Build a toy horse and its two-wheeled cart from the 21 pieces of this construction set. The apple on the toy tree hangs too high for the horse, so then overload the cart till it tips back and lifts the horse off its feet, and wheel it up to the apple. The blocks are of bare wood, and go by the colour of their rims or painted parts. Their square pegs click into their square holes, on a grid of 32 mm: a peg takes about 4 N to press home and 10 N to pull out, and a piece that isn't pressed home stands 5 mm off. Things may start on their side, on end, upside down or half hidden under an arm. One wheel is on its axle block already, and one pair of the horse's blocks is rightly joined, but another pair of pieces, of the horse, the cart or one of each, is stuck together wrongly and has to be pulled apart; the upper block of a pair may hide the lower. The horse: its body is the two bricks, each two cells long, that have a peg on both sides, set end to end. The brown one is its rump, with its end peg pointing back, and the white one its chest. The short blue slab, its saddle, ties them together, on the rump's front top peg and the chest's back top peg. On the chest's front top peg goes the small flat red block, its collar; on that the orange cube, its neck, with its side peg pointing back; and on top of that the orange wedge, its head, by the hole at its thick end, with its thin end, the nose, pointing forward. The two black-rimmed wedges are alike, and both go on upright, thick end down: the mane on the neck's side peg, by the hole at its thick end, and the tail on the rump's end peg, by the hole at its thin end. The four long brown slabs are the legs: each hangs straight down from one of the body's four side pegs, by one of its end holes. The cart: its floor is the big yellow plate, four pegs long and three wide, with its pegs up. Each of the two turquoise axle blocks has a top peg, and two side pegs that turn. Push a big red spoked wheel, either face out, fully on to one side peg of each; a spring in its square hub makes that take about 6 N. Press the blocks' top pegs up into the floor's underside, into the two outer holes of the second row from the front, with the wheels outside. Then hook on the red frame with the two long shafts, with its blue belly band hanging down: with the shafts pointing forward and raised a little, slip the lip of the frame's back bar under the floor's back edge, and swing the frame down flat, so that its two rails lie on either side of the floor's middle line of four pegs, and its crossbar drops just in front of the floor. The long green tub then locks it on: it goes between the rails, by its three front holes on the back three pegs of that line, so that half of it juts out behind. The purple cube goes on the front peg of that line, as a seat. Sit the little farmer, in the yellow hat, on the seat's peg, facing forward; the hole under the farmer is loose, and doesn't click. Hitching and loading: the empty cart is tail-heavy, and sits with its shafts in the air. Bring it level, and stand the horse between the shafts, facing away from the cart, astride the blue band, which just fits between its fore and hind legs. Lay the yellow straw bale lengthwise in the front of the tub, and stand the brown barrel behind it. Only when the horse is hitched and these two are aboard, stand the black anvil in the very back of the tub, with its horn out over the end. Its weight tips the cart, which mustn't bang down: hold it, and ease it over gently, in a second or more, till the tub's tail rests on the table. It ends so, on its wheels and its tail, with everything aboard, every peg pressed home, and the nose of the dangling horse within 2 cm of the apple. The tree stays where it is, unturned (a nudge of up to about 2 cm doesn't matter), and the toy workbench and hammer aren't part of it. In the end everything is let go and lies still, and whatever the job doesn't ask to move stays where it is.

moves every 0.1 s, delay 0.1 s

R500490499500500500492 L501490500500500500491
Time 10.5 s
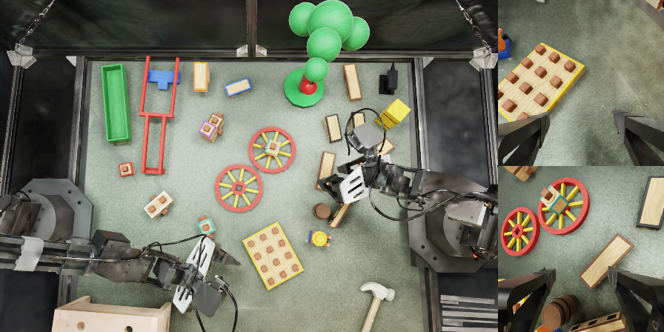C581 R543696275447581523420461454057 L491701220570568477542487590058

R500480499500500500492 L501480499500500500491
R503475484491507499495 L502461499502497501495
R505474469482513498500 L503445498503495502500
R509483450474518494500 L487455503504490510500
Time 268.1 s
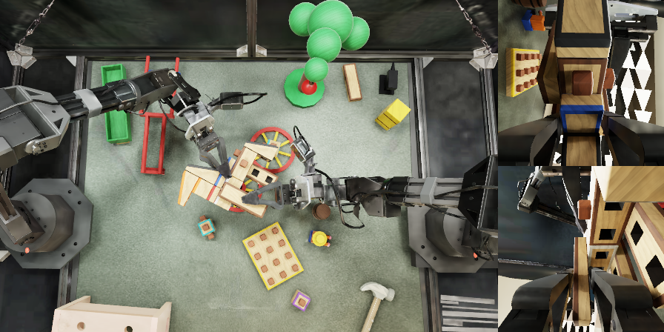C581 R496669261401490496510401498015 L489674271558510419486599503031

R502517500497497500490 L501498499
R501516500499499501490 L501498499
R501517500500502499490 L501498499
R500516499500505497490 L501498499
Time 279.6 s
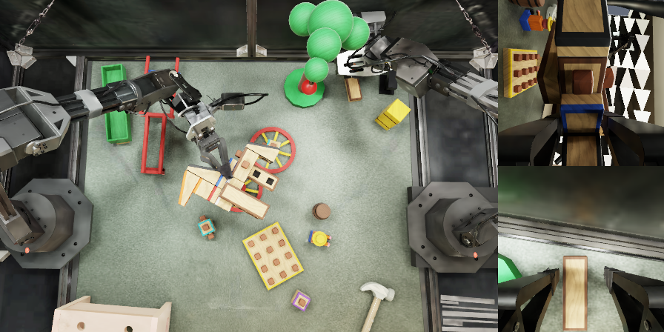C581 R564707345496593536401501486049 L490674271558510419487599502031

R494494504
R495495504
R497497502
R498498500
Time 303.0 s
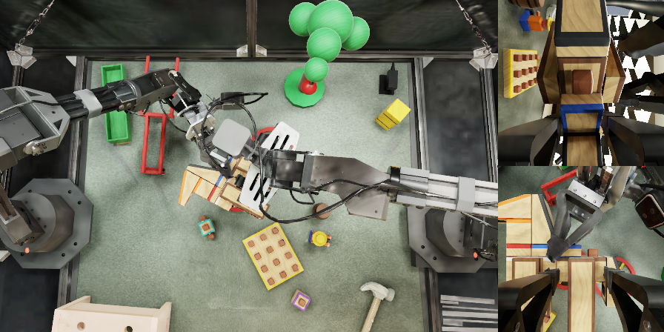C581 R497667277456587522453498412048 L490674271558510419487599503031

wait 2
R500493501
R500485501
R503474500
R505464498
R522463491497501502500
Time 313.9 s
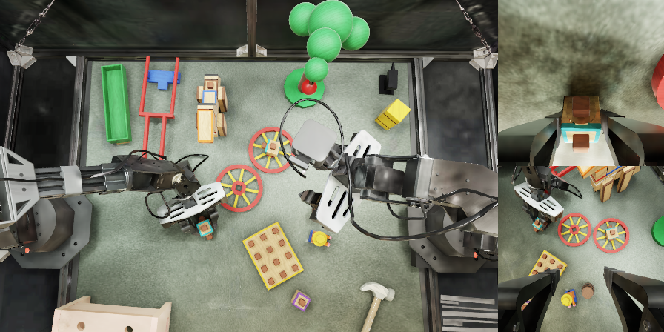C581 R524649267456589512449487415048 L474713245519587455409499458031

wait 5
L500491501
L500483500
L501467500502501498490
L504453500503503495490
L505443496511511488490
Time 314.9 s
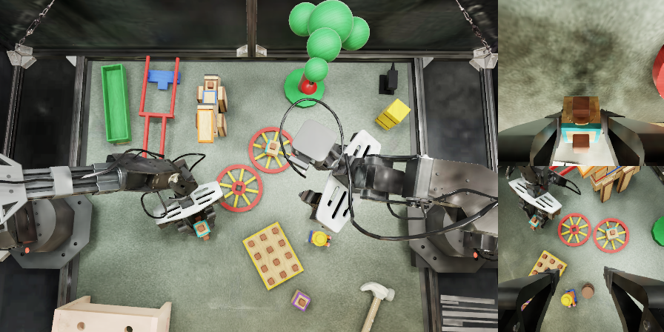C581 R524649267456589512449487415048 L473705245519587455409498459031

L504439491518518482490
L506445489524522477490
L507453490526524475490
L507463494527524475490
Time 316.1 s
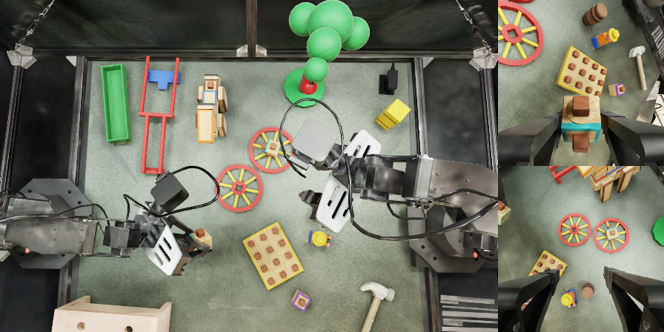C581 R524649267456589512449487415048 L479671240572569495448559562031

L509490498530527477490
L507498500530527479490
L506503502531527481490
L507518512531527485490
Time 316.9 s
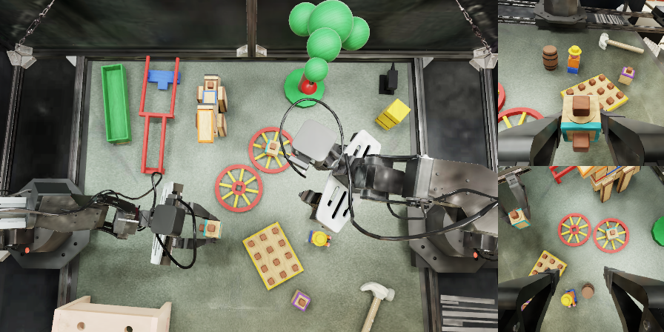C581 R524649267456589512449487415048 L484685250586547483516507599031

L521532543505505500490
L520520534503502499490
L518514528
L516508522
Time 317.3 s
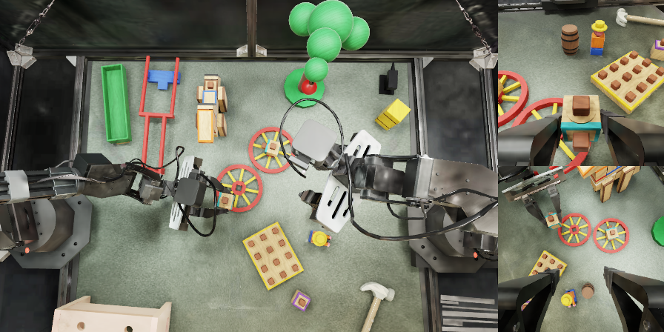C581 R524649267456589512449487415048 L489696262585550482520502598031

L513505519
L512504517
L511505516501500499490
L508511511
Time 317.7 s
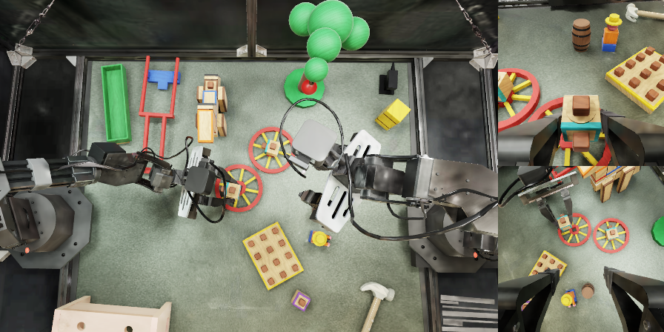C581 R524649267456589512449487415048 L492699267585550482520502598031

L506518507
L505512505
L505503505500499497490
L505496505500498497490
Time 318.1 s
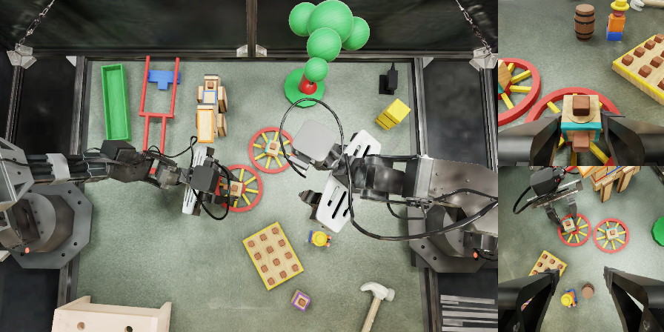C581 R524649267456589512449487415048 L493705268584551482520501598031

L504495505
L504495504
L503496502
L503496502
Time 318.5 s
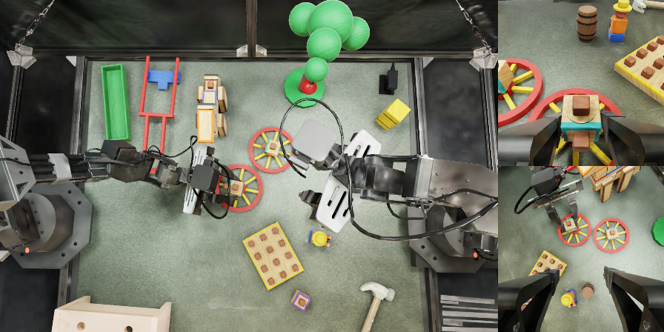C581 R524649267456589512449487415048 L493705268585550482520501598031

L503497503
L502498502
L501498501
hold
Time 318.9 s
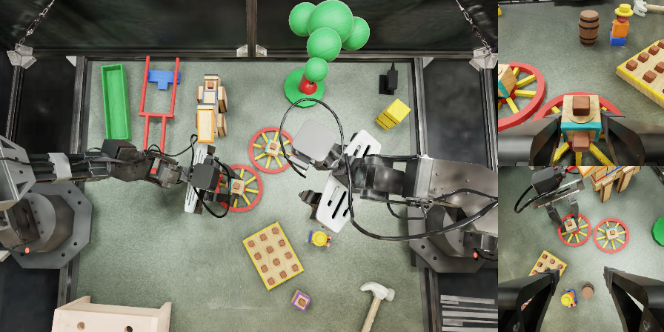C581 R524649267456589512449487415048 L494704269586549483519501598031

hold
L501499500500502500490
L501498501500503501490
L502500500
L501502501
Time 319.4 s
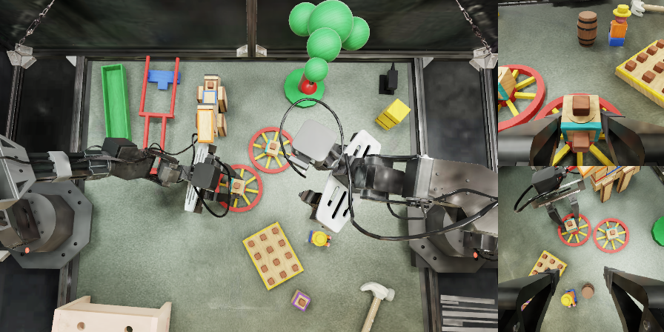C581 R524649267456589512449487415048 L494703269585549481522501598031

L501504500
L500505500
L500504500
hold
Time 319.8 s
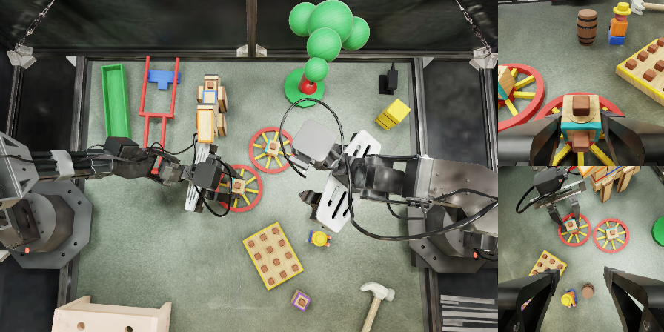C581 R524649267456589512449487415048 L495705269585549481522501598031

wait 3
L500497500
L501494500
L501494500
L501495500
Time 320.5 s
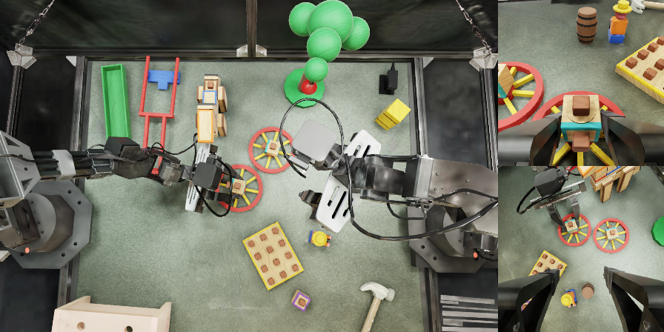C581 R524649267456589512449487415048 L494705269584550480522502598031

L501497500
L501498500
L500501500
hold
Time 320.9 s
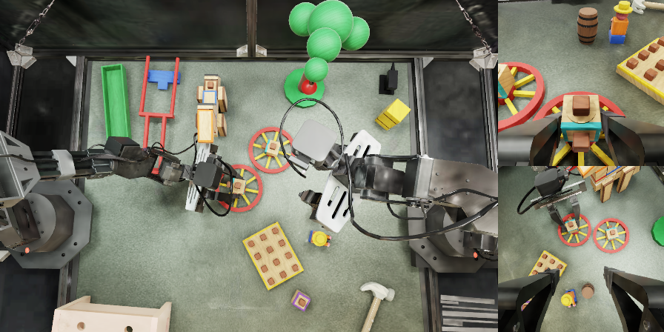C581 R524649267456589512449487415048 L495705269585549481522501598031

hold
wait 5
L500501499
L500503500
L500505499
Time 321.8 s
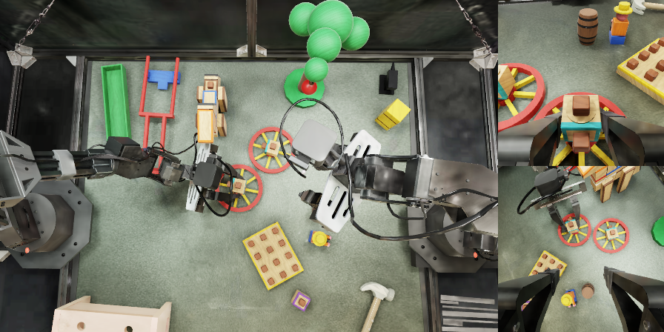C581 R524649267456589512449487415048 L495705269585549481522501598031

L500505499
L500504500
L500504499
L500504500
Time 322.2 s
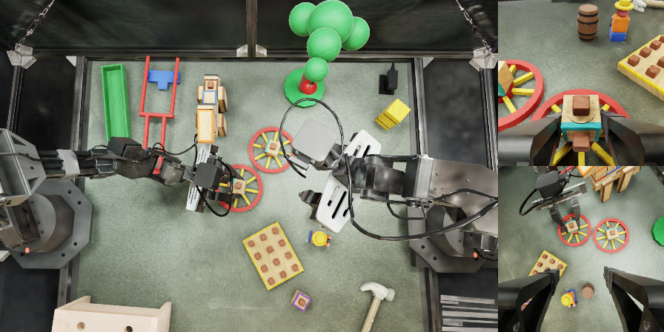C581 R524649267456589512449487415048 L495707269585549481522501598031

L500504500
L498507499
L496509500500499502490
L495511500500499504490
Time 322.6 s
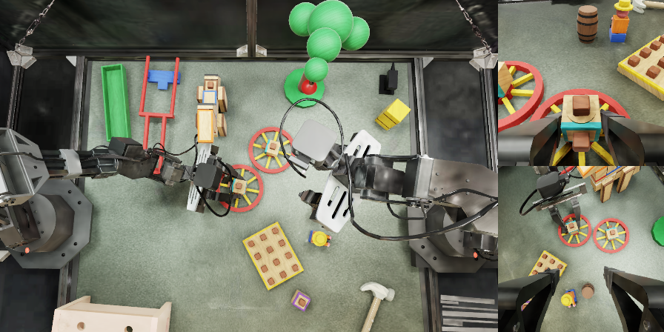C581 R524649267456589512449487415048 L495707269586548481522501598031

L493513499500500505490
L492514497500500505490
L491515498500500505490
L491515498500500505490
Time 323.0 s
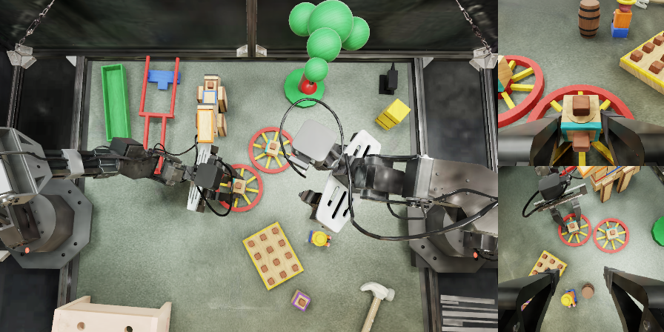C581 R524649267456589512449487415048 L495709270585550481521501598031

L490515498500500505490
L490516498500500506490
L488518498500499507490
L488520498500499507490
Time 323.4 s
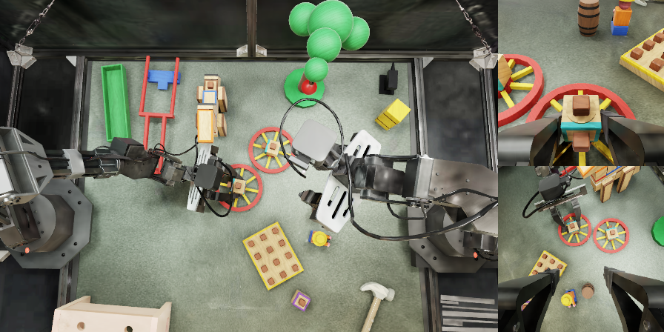C581 R524649267456589512449487415048 L495709270585550481522500598031

L486523498500499508490
L500500500500500500490
hold
L498503500
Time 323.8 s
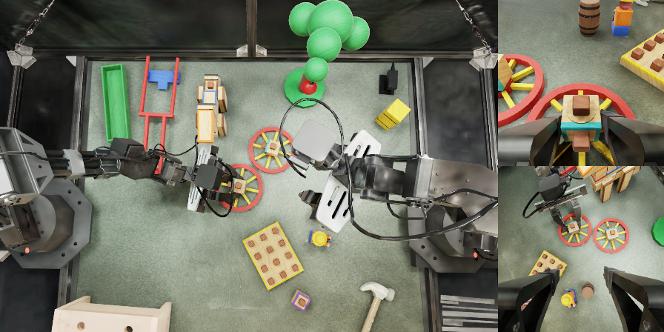C581 R524649267456589512449487415048 L495709270585550482521500598031

L498503500
L496507500500501502490
L494510499500501504490
L493512500500501504490
L492515499500501505490
L492516499500501506490
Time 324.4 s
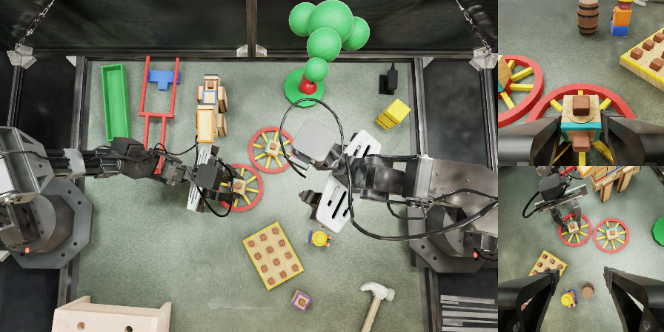C581 R524649267456589512449487415048 L495709270585550481522499597031

L490517500500501506490
L489520500500501507490
L489520499500500507490
L489520500500497507490
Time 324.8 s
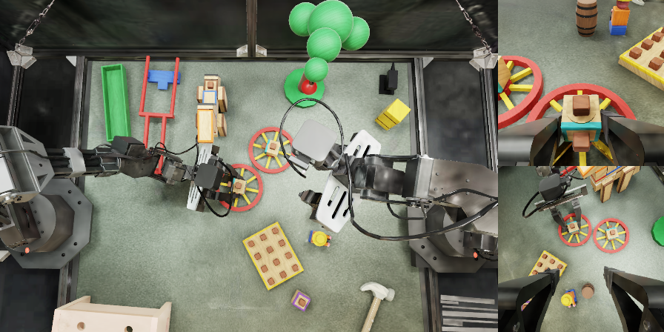C581 R524649267456589512449487415048 L495709270584550480524499597031

L489520499500494507490
L489520500501495507490
L487520498500497507490
L486519498500501507490
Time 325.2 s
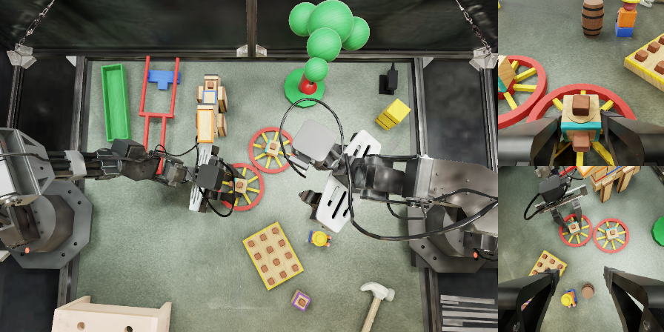C581 R524649267456589512449487415048 L496709270586549484519499598031

L486520497500503508490
L486519498500502507490
L487520499500501507490
L486519498499500507490
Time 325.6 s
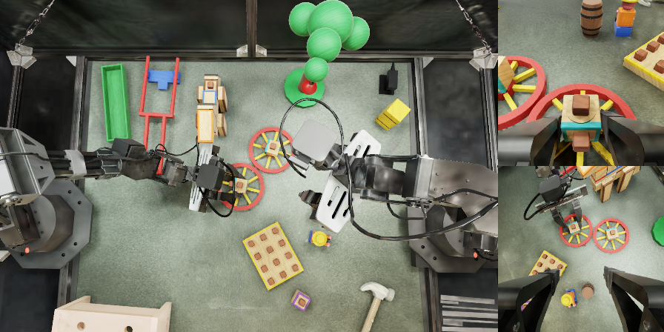C581 R524649267456589512449487415048 L496709270585550483520499598031

L486519498499500507490
L486519498499500507490
L486520498499500507490
L487519497500501507490
L486520498500500507490
L492512499500500504490
L497504499500500502490
L496504499500500502515
L495506499500500502515
L495507499500500502513
L496504499
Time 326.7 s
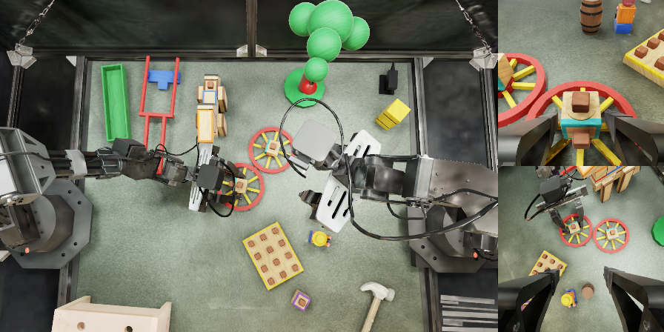C581 R524649267456589512449487415048 L495710270585551483521498598044

L496503498
L497502499
L497502499
L498502499
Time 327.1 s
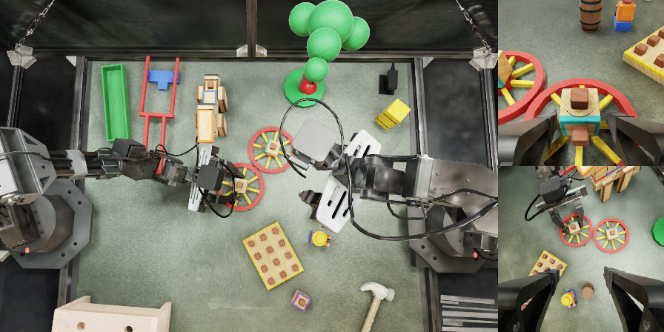C581 R524649267456589512449487415048 L495711270584551483521499598044

L498501500
hold
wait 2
L504493499
L508485498
